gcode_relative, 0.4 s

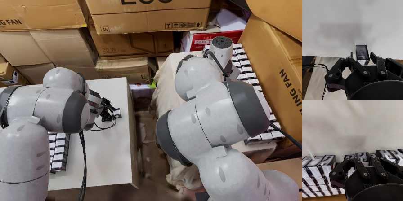R 542 -382 245, 0 -21 -98, 100 -2 0, 32. L 529 156 38, 4 -50 -86, 100 8 0, 59. Camera 71 -22 1136, 43 -4 -90, -8 -100 0

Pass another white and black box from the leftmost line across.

T1 G91 G1 X0.6 Y2.9 Z0.4 A-0.2 B-0.2 C0.1 S46.0
T2 G91 G1 X0.0 Y0.0 Z0.0 A0.0 B0.0 C0.0 S60.0
